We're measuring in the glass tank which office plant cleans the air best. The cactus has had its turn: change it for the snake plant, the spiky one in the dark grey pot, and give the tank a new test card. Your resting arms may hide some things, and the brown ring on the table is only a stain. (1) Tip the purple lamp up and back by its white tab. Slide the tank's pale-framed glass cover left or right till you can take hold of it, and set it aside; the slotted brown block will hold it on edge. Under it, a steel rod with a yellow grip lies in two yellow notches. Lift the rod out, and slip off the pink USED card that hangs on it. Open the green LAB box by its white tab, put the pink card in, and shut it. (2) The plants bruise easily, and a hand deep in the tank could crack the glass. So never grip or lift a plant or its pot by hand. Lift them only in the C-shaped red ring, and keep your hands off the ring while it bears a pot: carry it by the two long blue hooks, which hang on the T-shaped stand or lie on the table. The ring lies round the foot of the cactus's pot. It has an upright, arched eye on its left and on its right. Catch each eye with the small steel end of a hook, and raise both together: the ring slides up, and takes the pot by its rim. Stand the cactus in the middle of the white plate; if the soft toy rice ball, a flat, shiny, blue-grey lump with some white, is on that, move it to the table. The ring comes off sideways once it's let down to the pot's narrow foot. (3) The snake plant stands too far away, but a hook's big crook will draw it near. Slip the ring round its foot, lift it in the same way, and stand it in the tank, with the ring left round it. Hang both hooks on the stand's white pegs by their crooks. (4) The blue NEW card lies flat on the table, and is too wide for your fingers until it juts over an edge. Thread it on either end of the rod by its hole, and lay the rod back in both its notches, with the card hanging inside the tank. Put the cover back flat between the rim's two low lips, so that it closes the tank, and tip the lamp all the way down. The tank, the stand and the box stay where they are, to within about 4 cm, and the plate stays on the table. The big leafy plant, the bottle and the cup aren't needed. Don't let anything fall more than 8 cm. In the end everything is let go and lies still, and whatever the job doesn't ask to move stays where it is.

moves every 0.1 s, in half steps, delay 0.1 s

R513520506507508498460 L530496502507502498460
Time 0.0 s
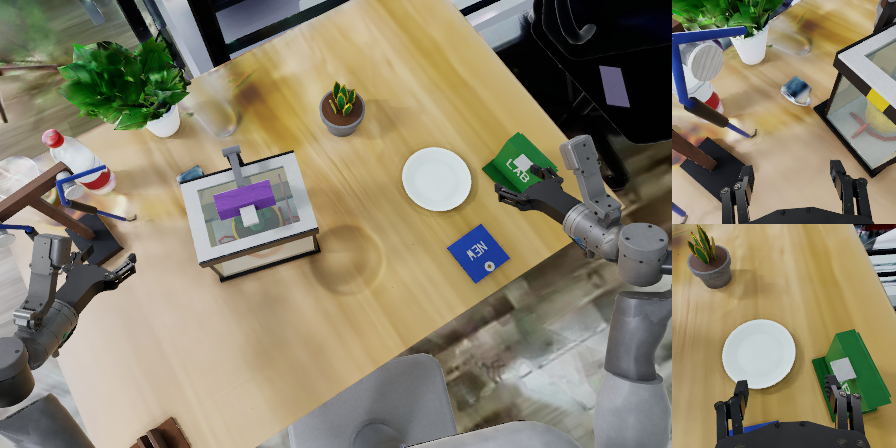C572 R582703343460557572588503547073e607694220 L401706305516559579598498481072e436688190

R524540511513514498460 L560492503513504498460
R529558508511518499460 L575492501516504496460
R520540504504512499460 L546494499509502496460
R512528501504508499470 L548494499511502497470e527510479
R515522504507508498487 L560490503515504498487e538512476
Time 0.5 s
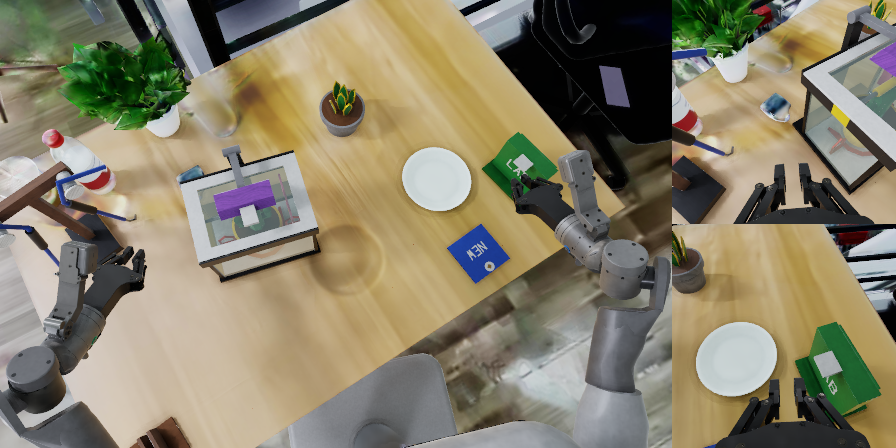C572 R587711346469551580593497537007e599695215 L414704306519550584598498479007e444692187

R516532502504510499500 L577496499513506498500
R512520501502506499500e506498487 L550496500509504498500
R510520501504506499500e510496488 L550496500509502496500
R513524504507506498500 L562492501513502498500
R514534502504508499500 L579492500514506496500
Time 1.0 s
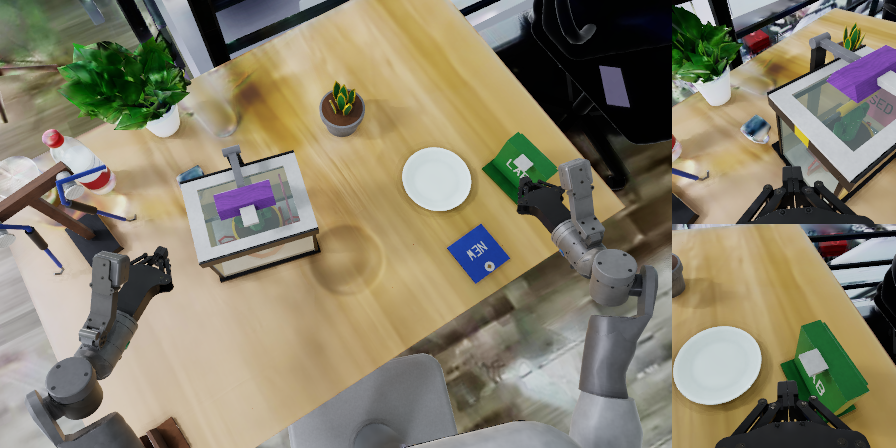C572 R590715347475546585595493531000e598695212 L428702306522540589597499476000e454695183

R508522500 L550496500509504496500
R508518500502504501500 L550496500509502496500
R510516503504506499500e513496491 L563492499511502497500
R512522501502508499500e515496490 L578492497511504497500
R504516499 L551496498507504498500
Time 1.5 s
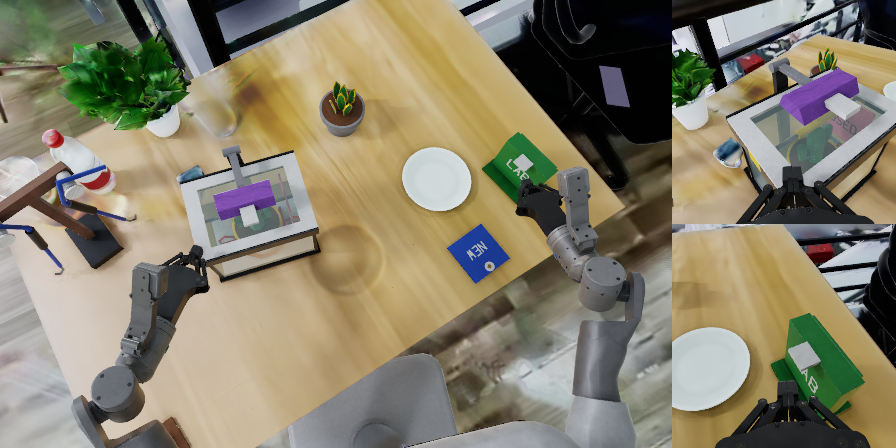C572 R593719348481543588596492525000e596695210 L443700307526530592596499473000e465696178

R506516502502502499500 L552500500507502498500
R510516503504504499500 L559500504509502498500e518492474
R508520500504506501500 L566502502507504496500e509490469
R506514500e516496494 L546504499
R506514500501504498500e522494496 L534508506
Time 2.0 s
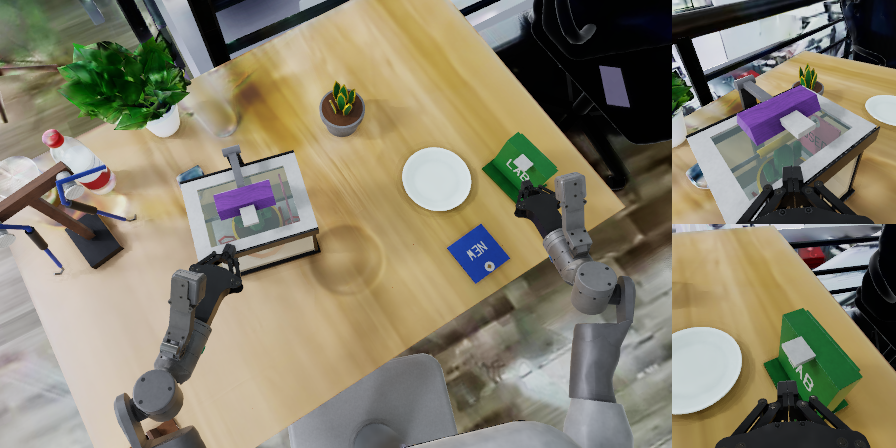C572 R595722349484540590597491521000e596695209 L457699307528523593596500471000e471695174

R506514500 L528510512
R502512501502502501500 L528512512e486496492
R504508501 L522510510e478494490
R502508499 L519512506500502500500
R504506501500502500500e517496499 L515510504
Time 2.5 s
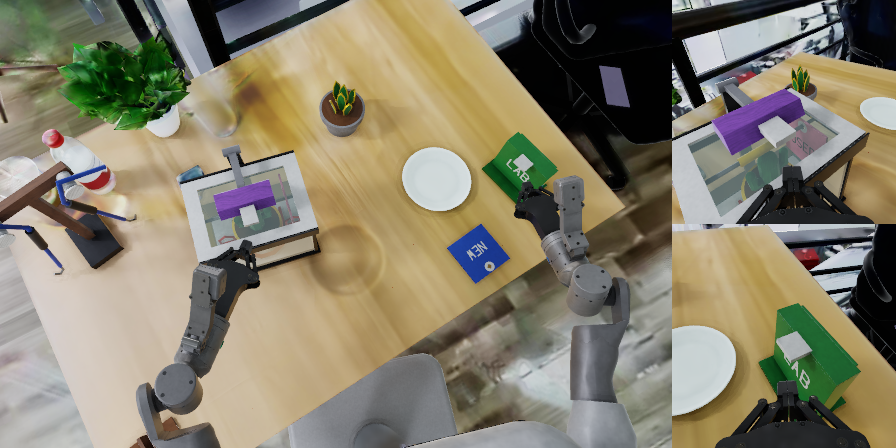C572 R596725349486539591598490520000e599695208 L462701310528523593596500471000e470694172

R504506501e520496497 L511508505
R502508499501500498500 L511508505e487496496
R502508499 L511506505e483496495
R502508499500502500500 L512508503
R501504498 L508506502
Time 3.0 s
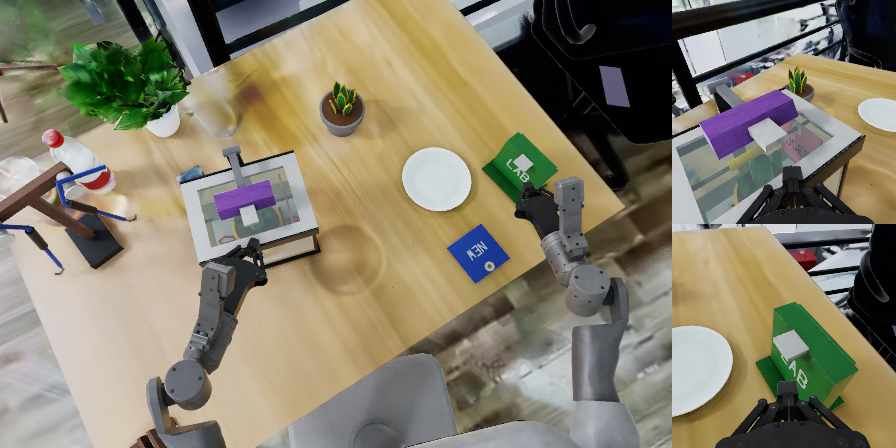C572 R596726350487538591598489518000e601694208 L466702311529522593596499471000e468694172

L502504501
hold
hold
R497510518 L494502519
R496518536 L487502538
R494520548502498499500 L484500549
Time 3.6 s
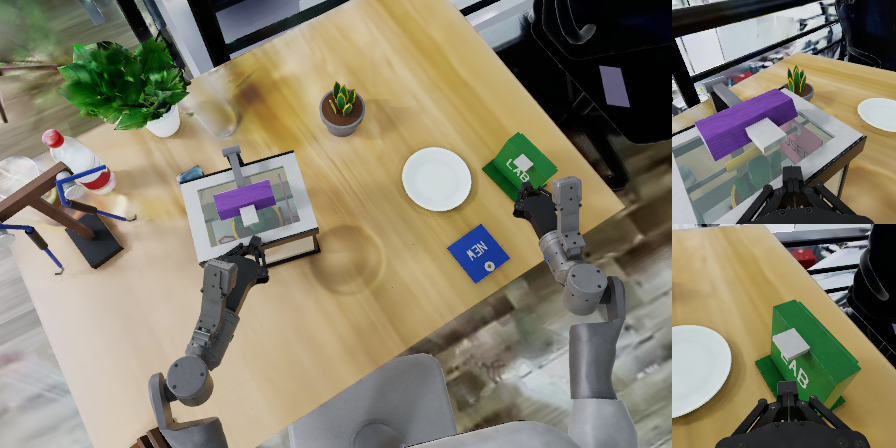C572 R596727351488539591598490518000e600694210 L466703314529523593596499470000e467695174

R494518548 L484500549
R496492528498502499500 L491464531497504503500
R497464512498504499500 L497428512493508504500
R500444506500508500500 L497398512494510507500
R503444505498510499500 L492392521494510507500
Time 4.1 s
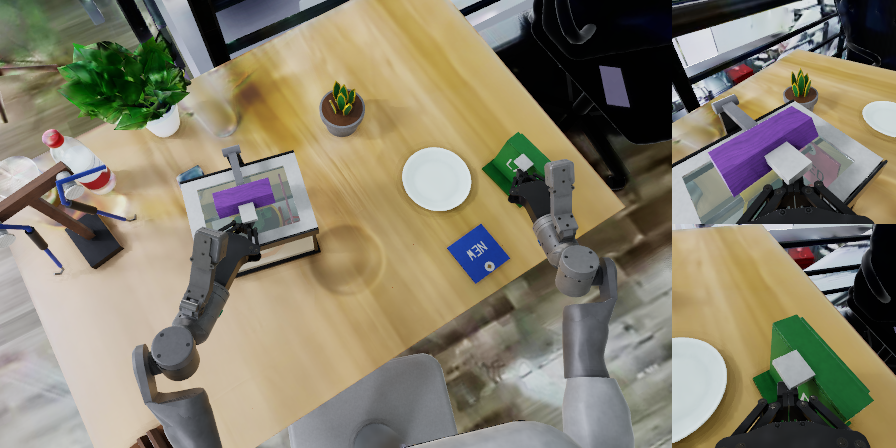C572 R595727358489540591598489516000e600695217 L463696321532528590594498467000e460697186

R507448510498510499500e504500509 L489402530494510507500
R513454514500508500500e508500515 L487414538494510507500
R511462513500506500500 L490432535495508505500
R514466516500508500500 L488440542495508505500
R521466521498508499500 L486446548493508504500
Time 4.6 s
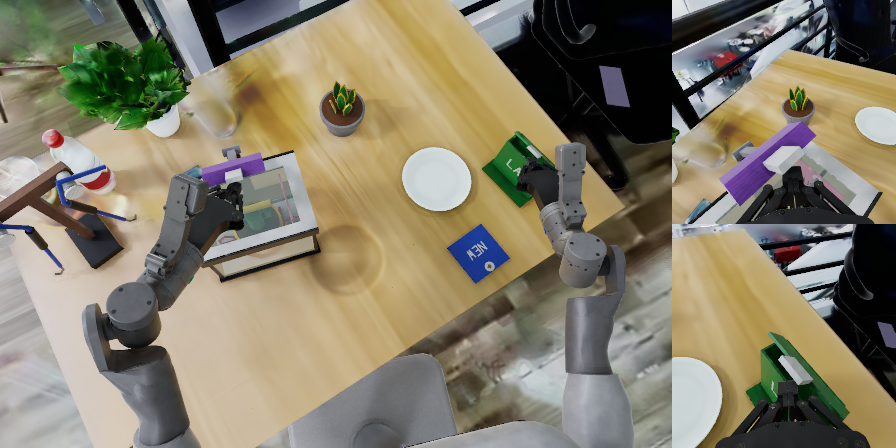C572 R597717360497543590599489509000e599696219 L461677328538537585591499460000e445693205

R519470520498508499500 L484450548495506505500
R524472524500508500500 L483458553495508505500
R526478524500506500500 L482466557495508505500
R527484522500506500500 L480468555495506505500
R517490513 L489480532495504503500e472464534
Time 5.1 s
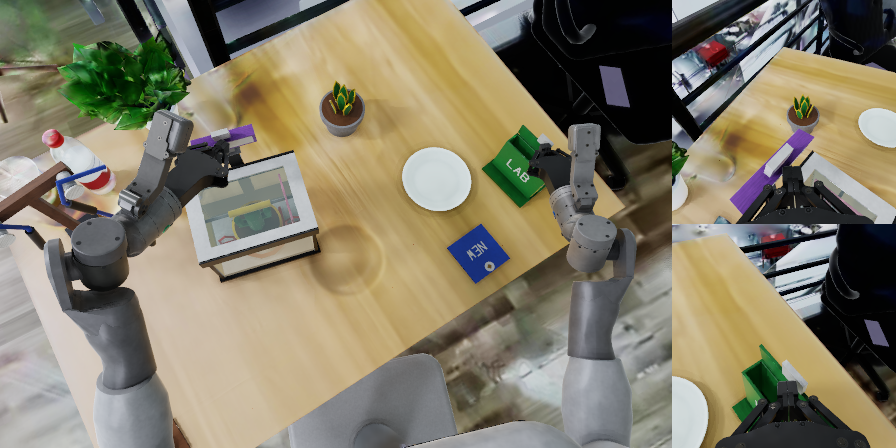C572 R602712364502544590599489504000e599696225 L457668339542543580589500454000e435684222

R514496510498504499500 L490488528497502503500
R518498511498504499500 L487496530497502503500
R517496513500504500500 L488494528497502503500
R516498511500504500500 L489494524497502503500
R512498508 L492494521
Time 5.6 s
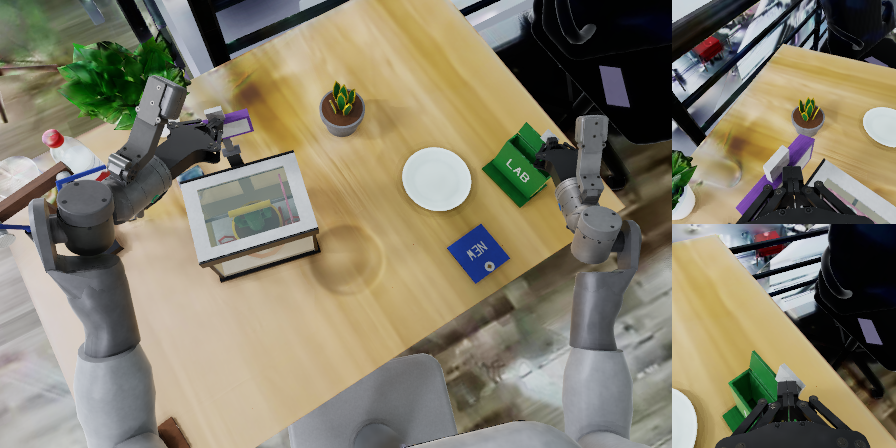C572 R606711367505545589599489500000e599695229 L455665347543547577587500451000e430676230

R510498507498504499500 L493496517498502501500
R509498507 L494498513
R509496507e509498507 L494496513
R507500506e509498505 L494496513499502502500
R509500507 L494496513e489480509
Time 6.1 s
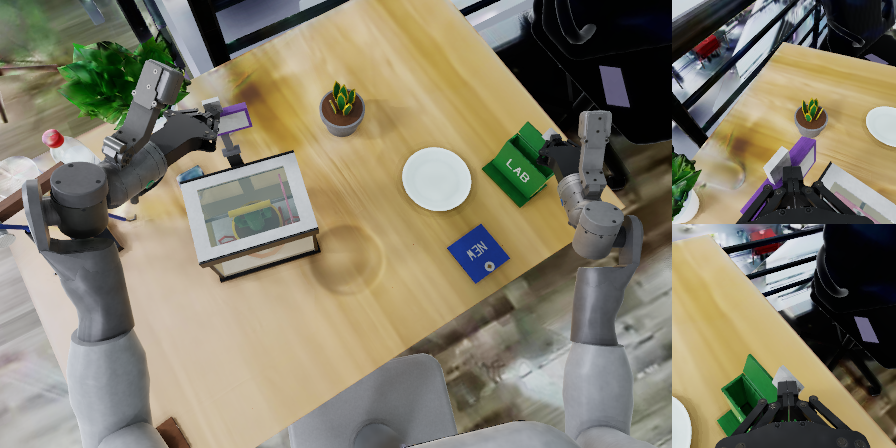C572 R607711369506546589599489498000e599695230 L454665351544548576586500450000e429672234

R503500503 L495498509
R501498502 L495500503
hold
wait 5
R488488476499500502526 L506504473497496495526
R477478450499500502526 L514508444496492493526
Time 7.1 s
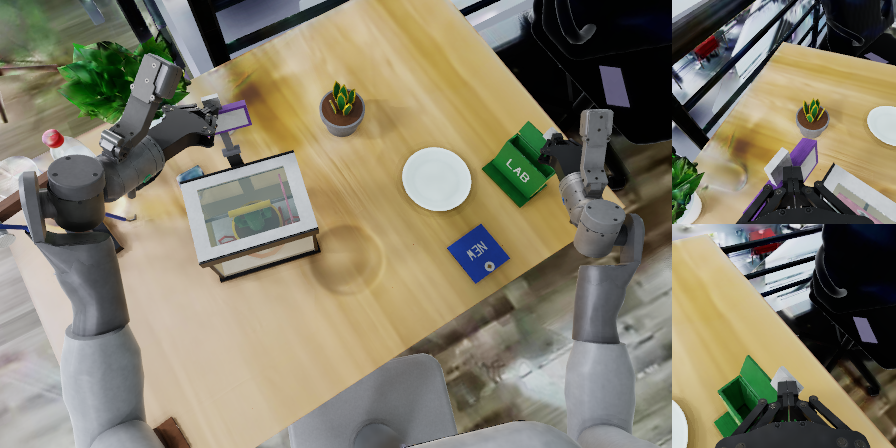C572 R608711368507546589599489498003e600695230 L453664352544549575586500450003e428671234

R476480445500500500520 L515512440496492493520
R461482462502496501505 L507514460495490488505
R441480473503490503500 L500518477493486481500
R429478478503488503500 L497520482491482479500
R429480480503486503500 L497518482491482481500
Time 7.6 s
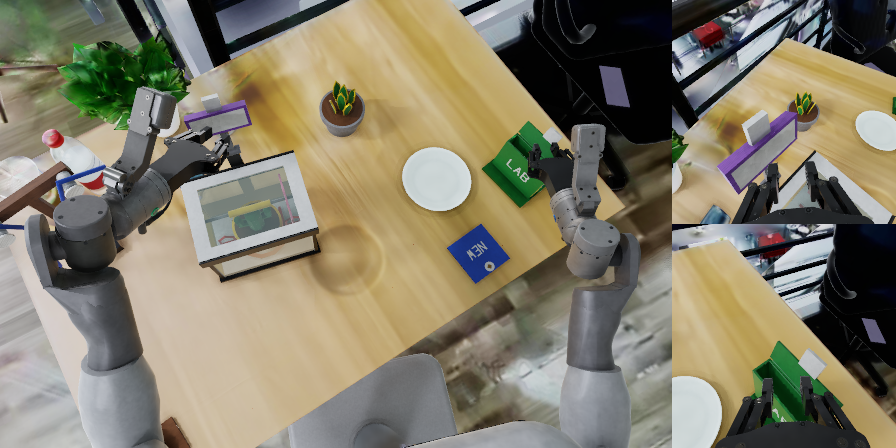C572 R597705359502544590600491502026e597696222 L455667342542547578590487459026e431679226

R428478483505486504500 L489524480490482485500
R430478484505486504500 L489528480490484485500
R455488489501492502500e510498493 L495518488495490490500
R455488489501492502500e512498495 L493514490495490490500
R444482486504490501500 L498516485492486483500e504510478
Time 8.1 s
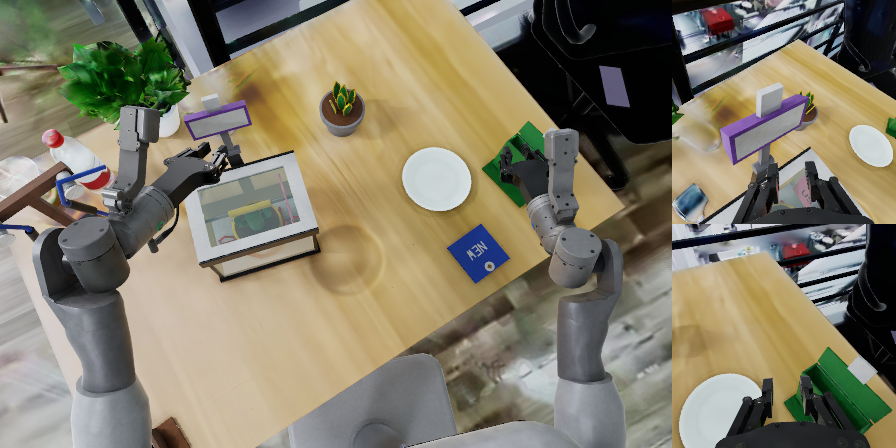C572 R582700356491541591599494512026e597696219 L453671338537547580592472473026e429680219

R428478483505486504500 L495522482490482483500
R455486489503492503500 L495514488494490492500
R457486490501492502500 L499512489497492489500
R442482485503490503500 L496514486494486484500e517518484
R428476483505486504500e506500502 L498520485491482481500e521520483
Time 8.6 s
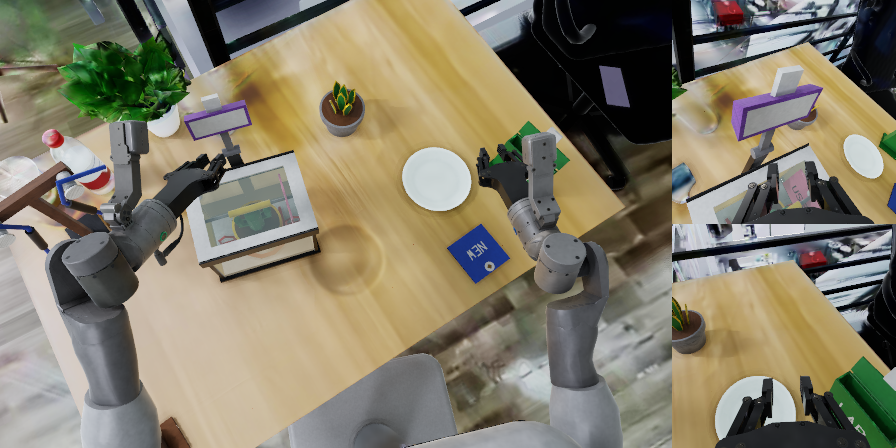C572 R569696353483539591598495521026e596696219 L451675335533547582591460486026e432684216

R455484489503492503500e512498503 L498512491495490490500
R459486490502492501500 L500512492497490489500
R443480488503488503500 L497514489494486484500
R427474485505486504500 L500518485491484479500e499506475
R455482491503492503500 L500510492495490488500e471488471
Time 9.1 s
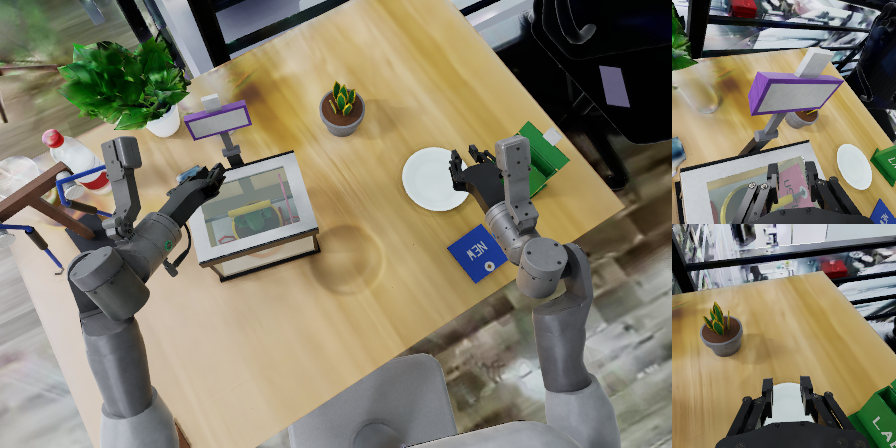C572 R554691350473535589595497530026e597696219 L451678333529548583585447500026e437688213

R460484493503494503500 L495522488493486490500
R457482492503492503500 L500524485490478478500
R445478488503490503500e505500512 L501528484487474471500e512510474
R445476488506490502500e506500514 L502526486489474472500e507508475
R445478488506488502500 L499530487486476475500
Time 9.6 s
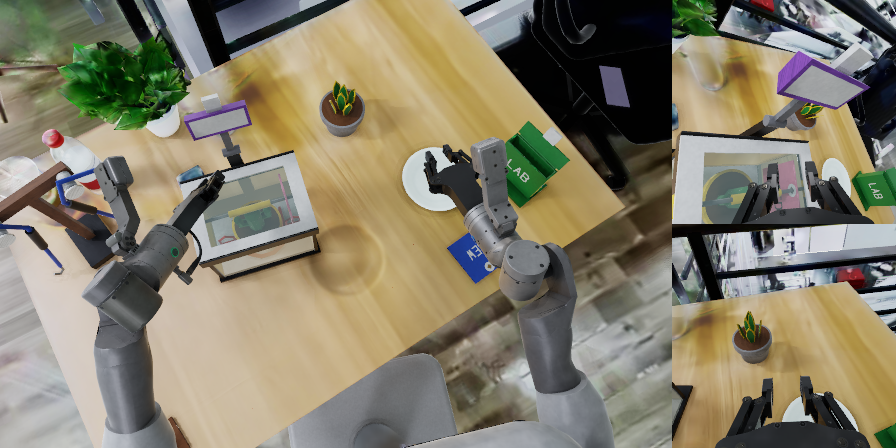C572 R542687348465532588593499537026e596696221 L449683330523550584572433520026e437689207

R445480488503490503500 L507528490487476471500
R445480488503490503500 L505522491489474472500
R445480488503490503500 L507524491489474472500
R468486495504494501500 L505514495494484484500
R474490495502496501500e507498512 L505514495495486482500
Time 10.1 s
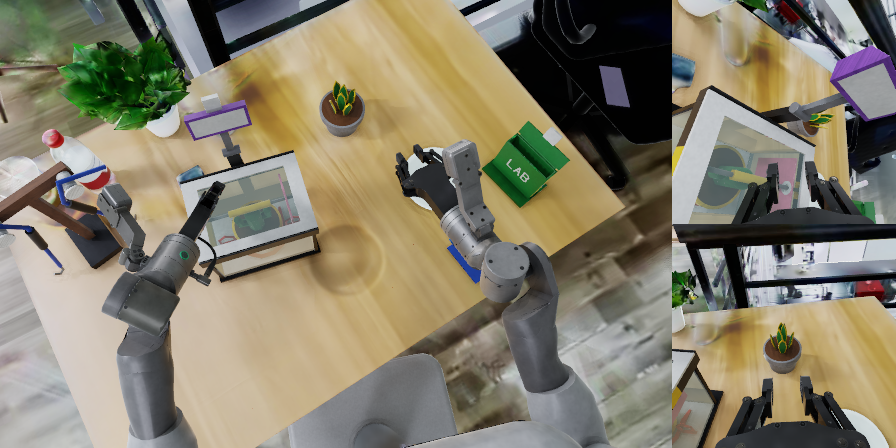C572 R530683345457529586589500545026e594696224 L450689328516554582548423542026e444693206

R471492494501494502500e508498515 L504520493490478476500e512506493
R467490493502492501500 L504522493489476474500e510504493
R473492494 L506518493491482479500
R476492495502496501500 L505516495492484483500
R486496498 L505508497496492491500
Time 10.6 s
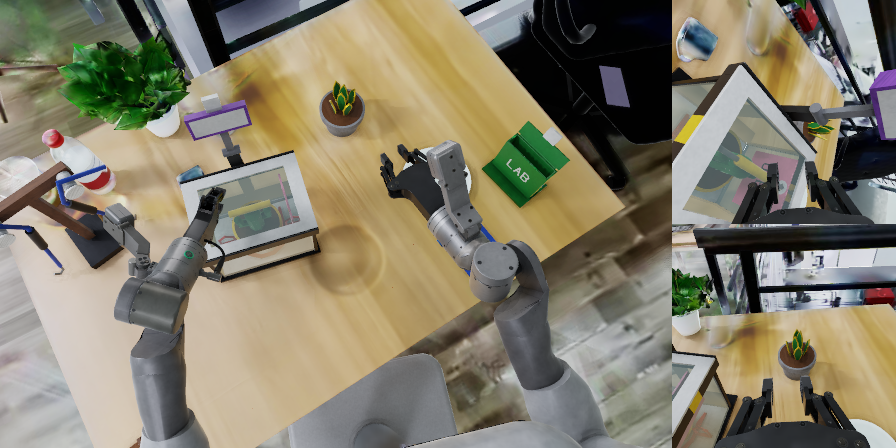C572 R523680344453527584587500549026e595696227 L450694326512558580525420555026e448694205

R488496499 L503506497498494491500e484494491
R487496496500498500500 L503508497496492491500e479492488
R487496496e509498511 L501510496496490493500
R488496499502498501500e513498512 L505508497496492491500
R488496499502496501500 L505510497495492490500e491496495
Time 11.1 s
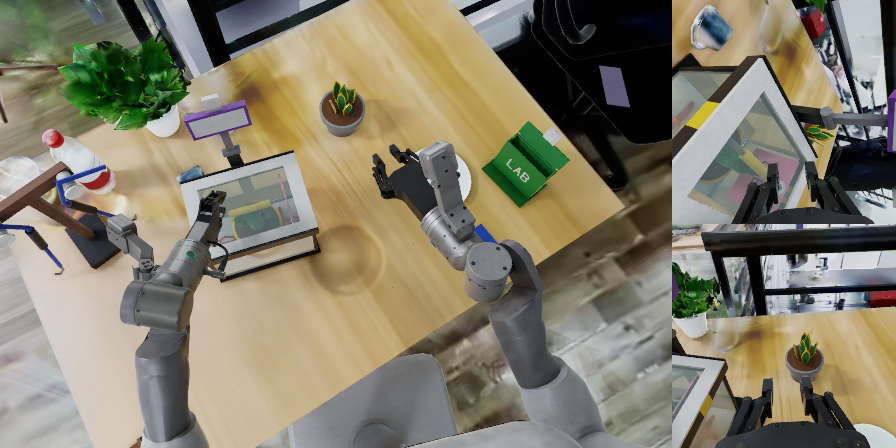C572 R520679343451526583586500550026e594696228 L450696326510560579514420559026e447694204

R488498497 L503508497496492491500e481492493
R494498498 L501504498
hold
hold
hold
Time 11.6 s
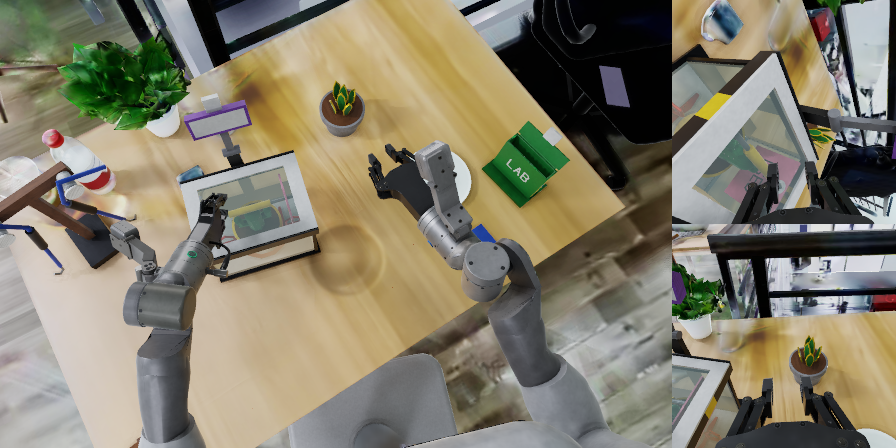C572 R518679343450525583586500552026e595696229 L451697325510561578507421561026e445694203

L500518500
L500536500
L499540498
L501530498e490496485
L500516500e486494490
L499510498
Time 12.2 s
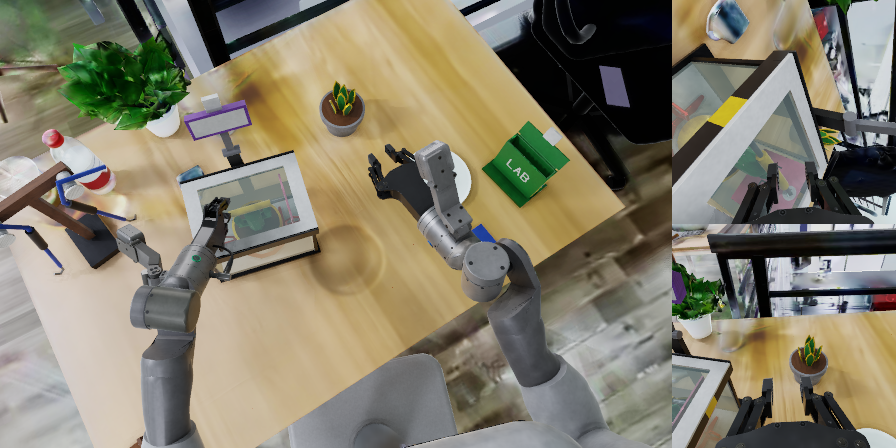C572 R518679343450525583586500552026e595696229 L451703326510561579507420560026e445693200

L483506493
L466506488
L454506485
L452506484
L452506484
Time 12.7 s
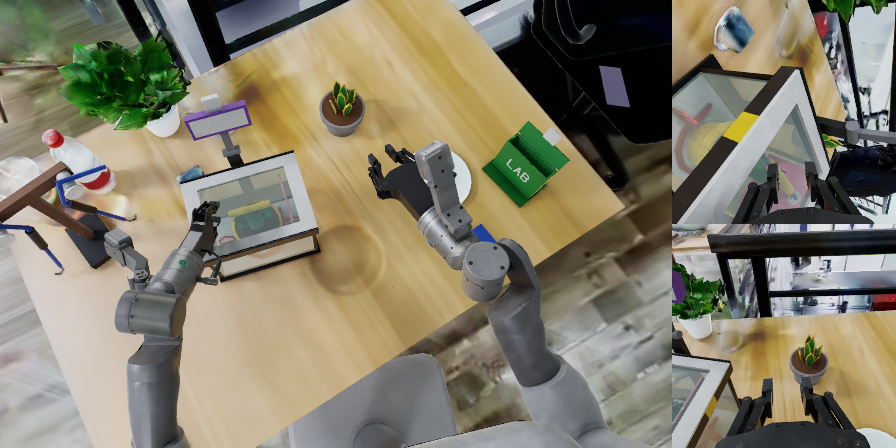C572 R518679343450525583586500552026e595696229 L445703324510561579507420560026e442692197

L452506484e474484480
L454506485e474484480
L452506484
L470506489
L485506496
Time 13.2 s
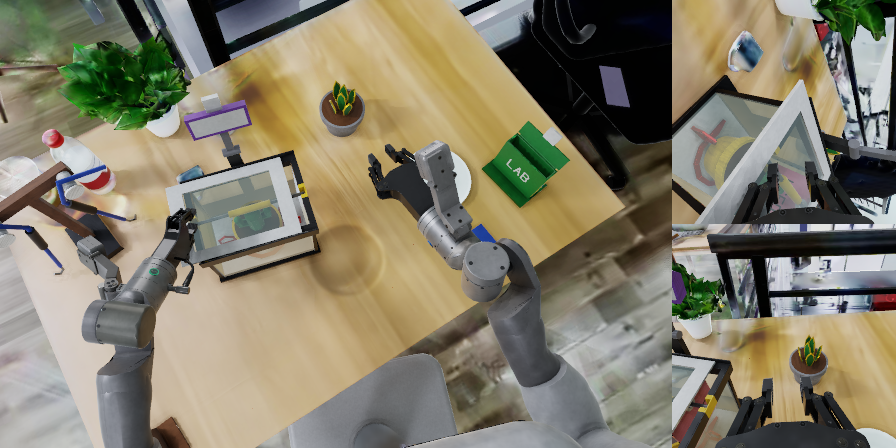C572 R518679343450525583586500552026e595696229 L435703320510561579507420560026e438689193

L497486489506492502500
L499468481513484504500
L506468473524478505500
L509480467527474506500
L511494462526474503500
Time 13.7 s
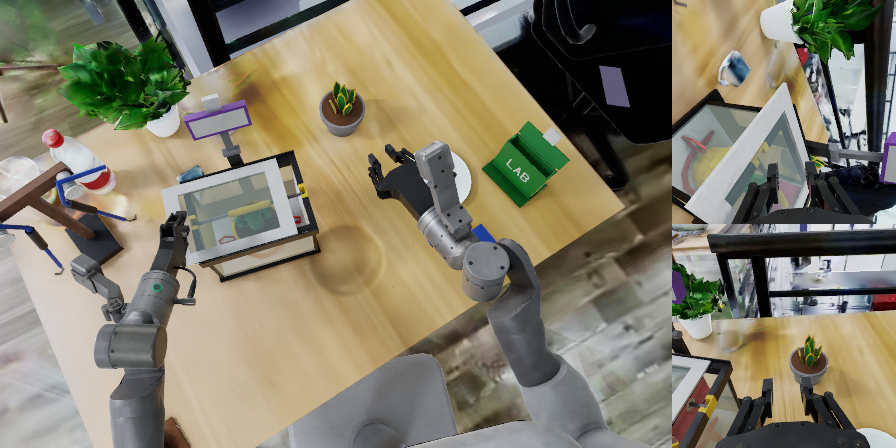C572 R518679343450525583586500552026e595696229 L434697317497550586503414550026e444691185

L513492462526474503500
L511494462524474503500
L515494463526476503500
L513500462526474503500
L513506460524474503500
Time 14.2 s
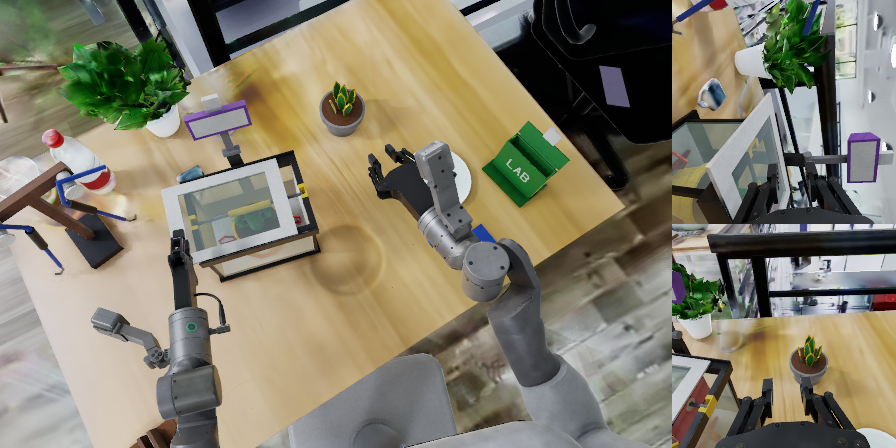C572 R518679343450525583586500552026e595696229 L435693308473526593499404526026e463691168

L512528458522476502500
L508548457520478502500
L507550467511486499500e512484474
L505542476506490500500e487488482
L505532483507494504500
